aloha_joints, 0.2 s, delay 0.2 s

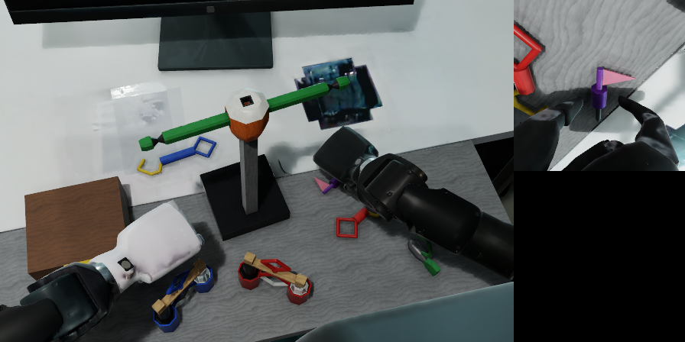R joints -47 -29 48 8 -60 12 47, 519 -146 18, 15 -22 -96, 84 55 1, 35, tips 3 85 174, 5 144 186, -7 91 119, -27 92 121, -46 95 119. L joints -60 60 -75 -21 43 1 -7, 407 128 109, 24 -11 -97, 31 -93 18, 0, tips 14 113 161, 16 140 167, 22 103 108, 41 105 108, 58 110 104. Camera 107 80 868, 47 -10 -88, -20 -98 0
[-1.039, 1.043, -1.301, -0.374, 0.748, 0.015, -0.120, 0.00, 0.014, 0.113, 0.161, 0.016, 0.140, 0.167, 0.022, 0.103, 0.108, 0.041, 0.105, 0.108, 0.058, 0.110, 0.104, -0.829, -0.503, 0.837, 0.132, -1.044, 0.216, 0.825, 0.37, 0.003, 0.085, 0.174, 0.005, 0.144, 0.186, -0.007, 0.091, 0.119, -0.027, 0.092, 0.121, -0.046, 0.095, 0.119]

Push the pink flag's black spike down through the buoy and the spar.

[-1.039, 1.043, -1.301, -0.374, 0.748, 0.015, -0.120, 0.00, 0.014, 0.112, 0.161, 0.016, 0.140, 0.167, 0.022, 0.103, 0.108, 0.041, 0.105, 0.108, 0.058, 0.110, 0.104, -0.800, -0.485, 0.806, 0.154, -1.077, 0.189, 0.808, 0.04, 0.003, 0.090, 0.172, 0.005, 0.133, 0.184, -0.007, 0.091, 0.119, -0.027, 0.092, 0.121, -0.046, 0.095, 0.119]
